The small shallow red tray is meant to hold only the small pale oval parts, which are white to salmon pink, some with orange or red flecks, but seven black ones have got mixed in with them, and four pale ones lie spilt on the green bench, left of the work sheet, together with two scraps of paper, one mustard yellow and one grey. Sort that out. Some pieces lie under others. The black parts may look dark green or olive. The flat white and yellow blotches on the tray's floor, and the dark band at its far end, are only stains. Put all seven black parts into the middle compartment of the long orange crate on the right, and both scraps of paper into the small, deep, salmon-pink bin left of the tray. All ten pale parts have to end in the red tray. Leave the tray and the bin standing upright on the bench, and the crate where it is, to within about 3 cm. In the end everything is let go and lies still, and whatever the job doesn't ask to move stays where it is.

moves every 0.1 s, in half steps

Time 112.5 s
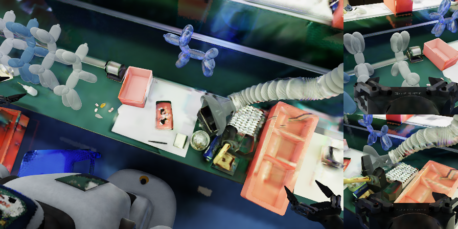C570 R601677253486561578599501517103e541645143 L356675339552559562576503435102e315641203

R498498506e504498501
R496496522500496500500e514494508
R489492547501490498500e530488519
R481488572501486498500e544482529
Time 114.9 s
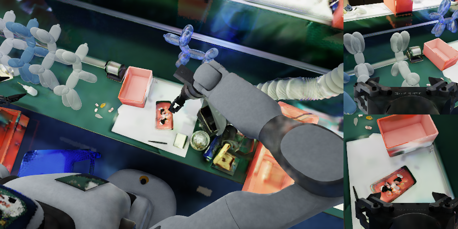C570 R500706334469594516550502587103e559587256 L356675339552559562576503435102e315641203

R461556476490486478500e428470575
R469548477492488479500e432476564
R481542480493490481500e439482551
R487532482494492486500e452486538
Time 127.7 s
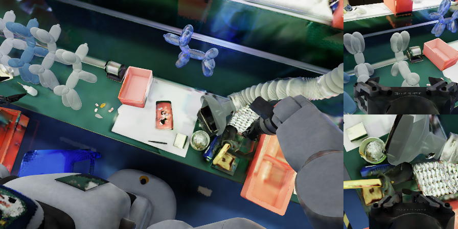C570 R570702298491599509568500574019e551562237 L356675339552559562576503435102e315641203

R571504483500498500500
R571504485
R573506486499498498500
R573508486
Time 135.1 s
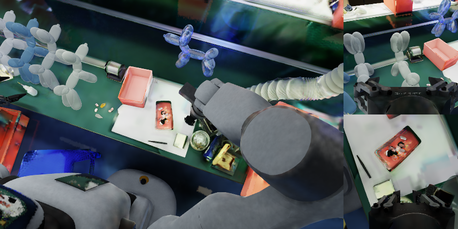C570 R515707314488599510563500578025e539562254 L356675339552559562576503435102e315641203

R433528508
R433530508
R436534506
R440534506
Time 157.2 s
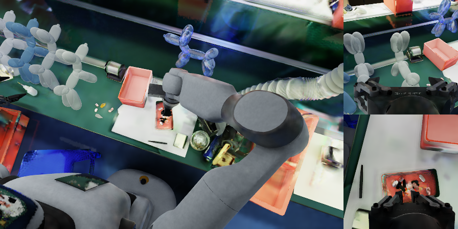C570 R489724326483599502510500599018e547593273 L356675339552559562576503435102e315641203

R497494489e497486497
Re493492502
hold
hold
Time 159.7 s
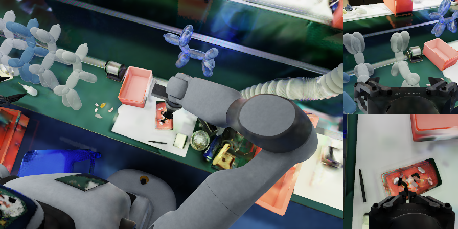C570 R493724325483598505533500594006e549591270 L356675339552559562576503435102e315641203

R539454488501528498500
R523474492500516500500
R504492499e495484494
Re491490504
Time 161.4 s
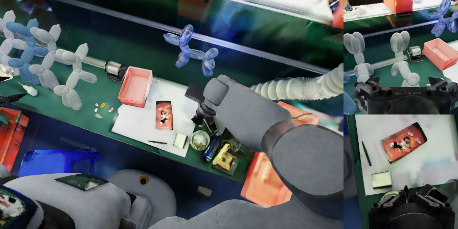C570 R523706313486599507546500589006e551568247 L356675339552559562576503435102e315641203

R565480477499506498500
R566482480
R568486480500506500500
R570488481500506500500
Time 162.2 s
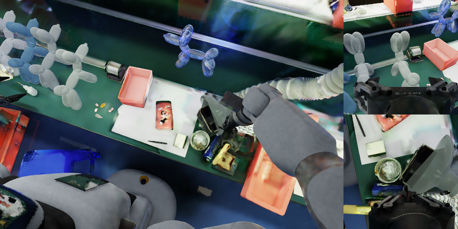C570 R550702304488599506551501586006e557567233 L356675339552559562576503435102e315641203

R572500481500506500500
R572500481501506498500
R572500481501506498500
R571500483
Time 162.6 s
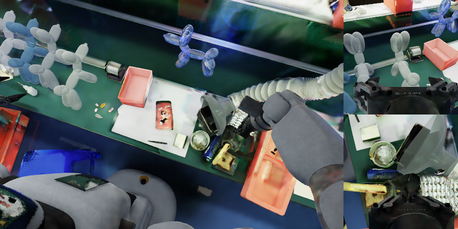C570 R564702300489599507553500585006e559569229 L356675339552559562576503435102e315641203

R573502486500506500500
R573502486500506500500
R575504484499506498500
R575506484499506498500
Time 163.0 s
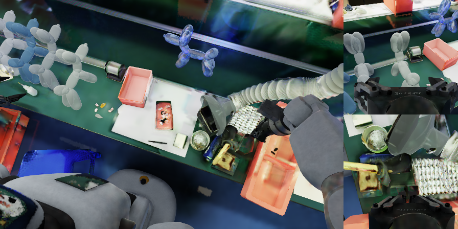C570 R578703297490599507556500583006e562572227 L356675339552559562576503435102e315641203

R574506488
R574508488500506500500
R576508491501506498500
R576510491499504498500
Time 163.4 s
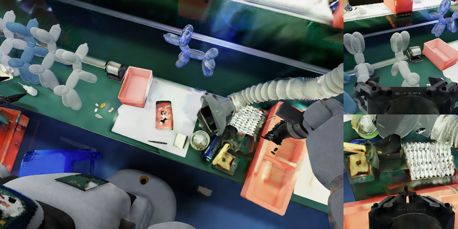C570 R593704295490599507558500581006e565576228 L356675339552559562576503435102e315641203

R575510493498506499500
R576512495
R574520496501506498500
R571526498501506498500
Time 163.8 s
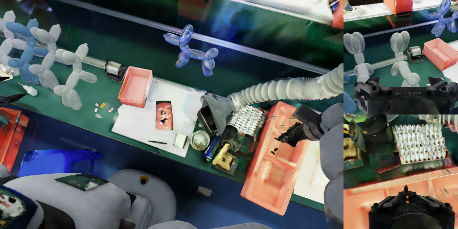C570 R607707294491599506561500580006e568583231 L356675339552559562576503435102e315641203

R559540496
R555550497501504498500
R540560497
R530562498
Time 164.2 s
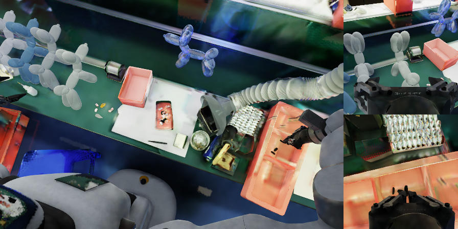C570 R616718293492599507562500578006e570592236 L356675339552559562576503435102e315641203

R515540498
R509534498
R507536504
R504540499
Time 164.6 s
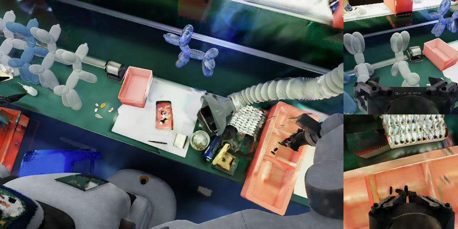C570 R618725293492599507562500578006e572597239 L356675339552559562576503435102e315641203

R504530501
R501522502
R501518502
R501516502
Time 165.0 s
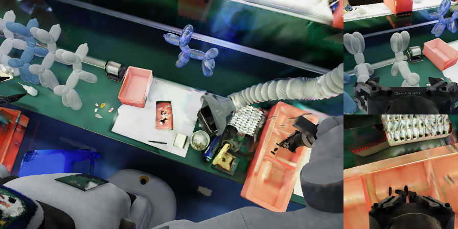C570 R618731292492599507562500578006e572601241 L356675339552559562576503435102e315641203

R501514504
R499512504
R499510504
R501510504
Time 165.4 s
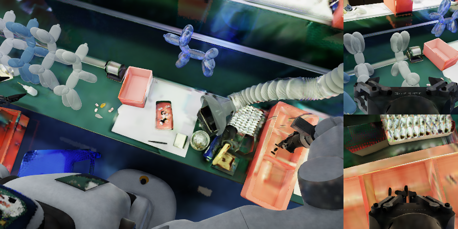C570 R618733292492599507562500578006e572603241 L356675339552559562576503435102e315641203

R501510504
R501506502500500500526
R499502502500500500526
R499498504500500500519
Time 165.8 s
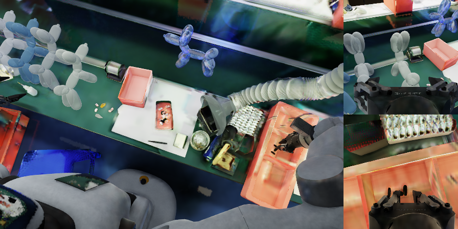C570 R619734293492599506562500578026e572604242 L356675339552559562576503435102e315641203

R499498504500500500506
hold
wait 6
R500478500
R500458500
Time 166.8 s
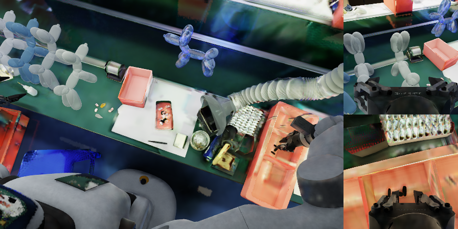C570 R618731293492599506562500578030e572602241 L356675339552559562576503435102e315641203

R498442499
R495436494
R487434496
R480436498
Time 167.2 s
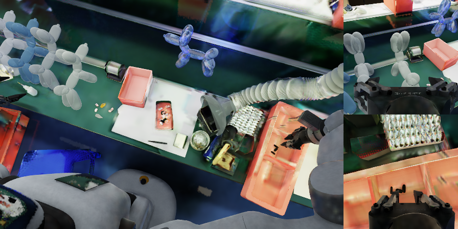C570 R617718294492599507563500578030e570593237 L356675339552559562576503435102e315641203

R467444499499494502495
R459448498499490502495
R446456499499484502495
R439464501499480502500
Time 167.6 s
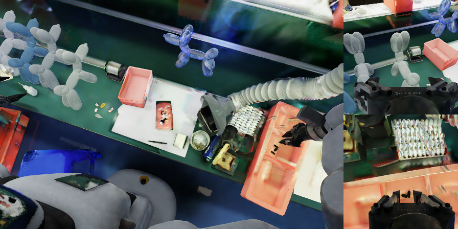C570 R610708294491599506557500582027e568585233 L356675339552559562576503435102e315641203

R431478501499480502500
R431484501500482500500
R427490500499482502500
R429492502499482502500
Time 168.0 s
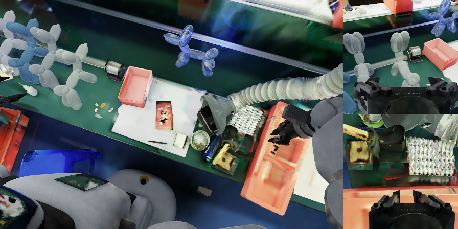C570 R595704295490599504545501589026e565577230 L356675339552559562576503435102e315641203

R428494504499482502500
R427494506499482502500
R429494509499482502500
R428494510500482500500
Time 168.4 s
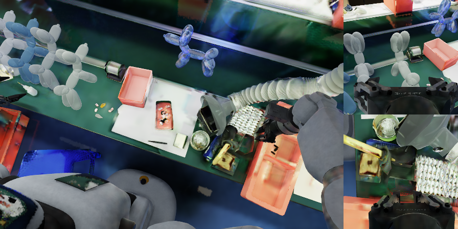C570 R581703296488599503533501594026e562573230 L356675339552559562576503435102e315641203

R430496513502484501500
R430498513499482502500
R432500514499482502500
R431500515499482502500
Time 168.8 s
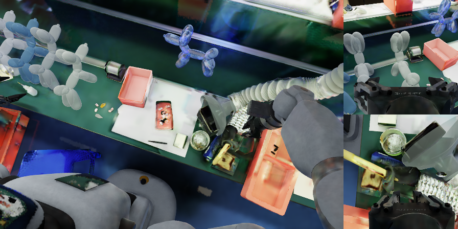C570 R567702300487599502522501598026e559569233 L356675339552559562576503435102e315641203

R430502513499482502500
R430502517500482500500
R431502515500482500500
R431502515499482502500
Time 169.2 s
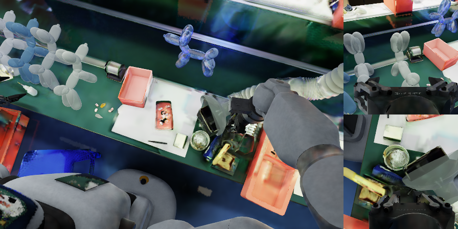C570 R555701303487599501511501599026e556567237 L356675339552559562576503435102e315641203

R431502515499482502500
R430502517499482502500
R432506518499482502500
R432508518500482500500
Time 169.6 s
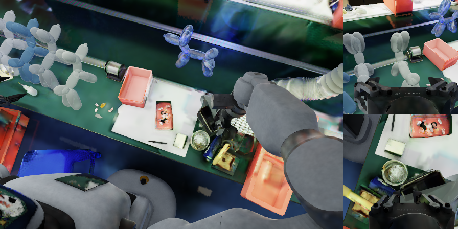C570 R542701307486599499499501600026e552566242 L356675339552559562576503435102e315641203

R432510518500482500500
R432512520499482502500
R434516520499482502500
R434518520499482502500
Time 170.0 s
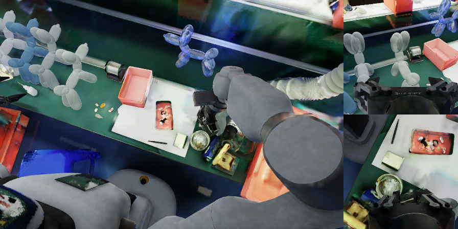C570 R526704312485599497485501599026e547567252 L356675339552559562576503435102e315641203

R437520523499482502500
R439522524499482502500
R441526525500482500500
R441528525500482500500
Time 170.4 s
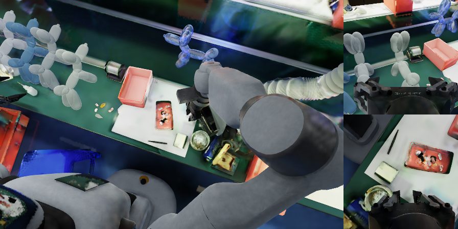C570 R514708317485599495472501596026e542570261 L356675339552559562576503435102e315641203

R441530525499484502500
R444530528499484502500
R446534528500482500500e494542542
R449534527502482501500e502548538
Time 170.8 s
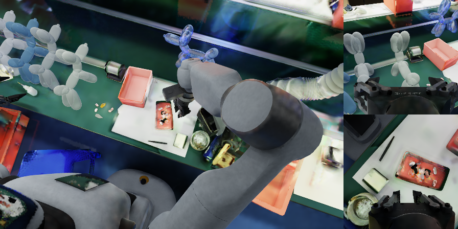C570 R503714322486599493461501592026e538576270 L356675339552559562576503435102e315641203

R465522515501490504500
R474520511499492502500
R475524514500490500500
R472526511500490500500e507538521
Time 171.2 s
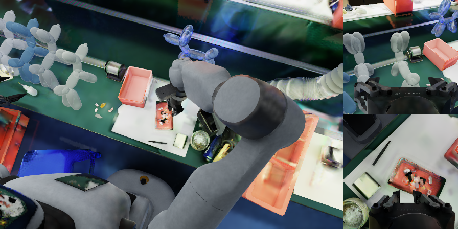C570 R497718325485599492455500589026e536580275 L356675339552559562576503435102e315641203

R479520508500494500500e518538511
R482516505499496502500
R491516504499494502500
R493514502e513526504
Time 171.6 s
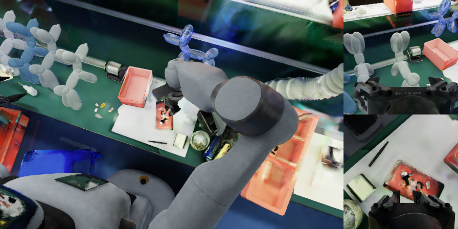C570 R494722326485599491451500587026e538586277 L356675339552559562576503435102e315641203

R493514502500496500500e518528501
R493512502
R496510501502498501500
R498510501
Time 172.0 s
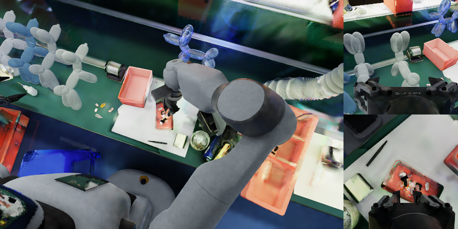C570 R493724327486599492449500586026e540590278 L356675339552559562576503435102e315641203

R494510498500496500500e515524500
R496508499e515522500
R498504501
R502500501
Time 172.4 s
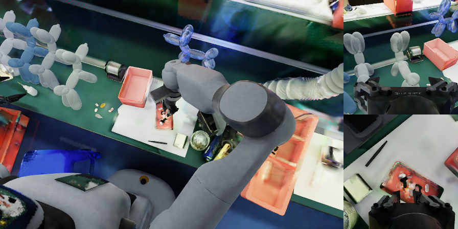C570 R492725327486599491448500585026e541593278 L356675339552559562576503435102e315641203

hold
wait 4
R499520498500500500495
R497538497500500500495
R493552494498502499493
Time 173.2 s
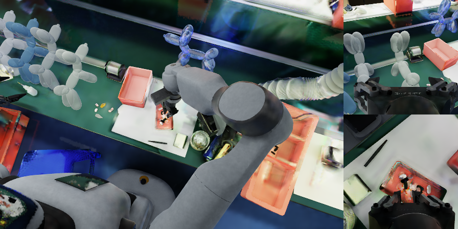C570 R492730326486599491448500585022e541596279 L356675339552559562576503435102e315641203

R493556496500502500494e506550514
R495550496500500500495e510548509
R490540497
R493526502
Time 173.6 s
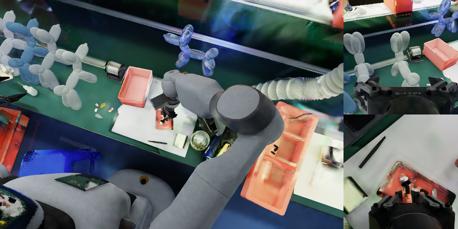C570 R490739325486599491448500585018e542604281 L356675339552559562576503435102e315641203

R496520501
R499510502500500500495e509518498
R499504502500500500495e509514496
R497500503501500502493
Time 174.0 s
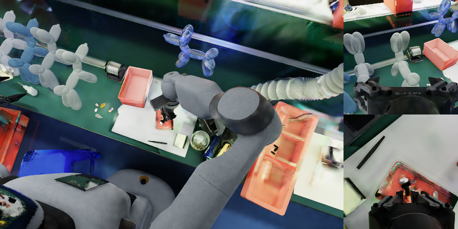C570 R490741325485599491448500585015e543606281 L356675339552559562576503435102e315641203

R501500502500500500494
R499500502500500500494
R499500502500500500495
R498500501500500500495
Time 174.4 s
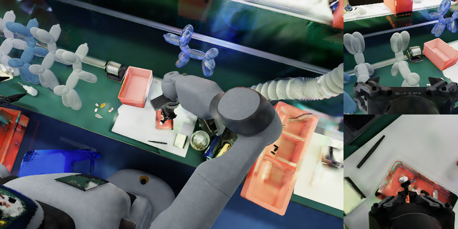C570 R490741325486599491448500585008e543606281 L356675339552559562576503435102e315641203

R498500501500500500495
R500500500500500500495
R500500500500500500495
R500478500500500500506
R502458501
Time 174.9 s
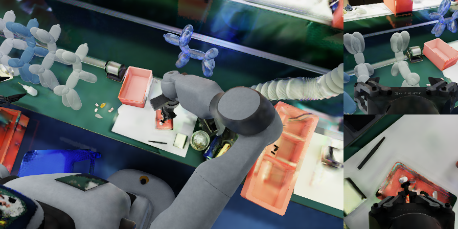C570 R490738325485598491448500585008e544605280 L356675339552559562576503435102e315641203

R515442498502512501500
R525438493500524500500
R537440486500532500500
R539442486502536501500
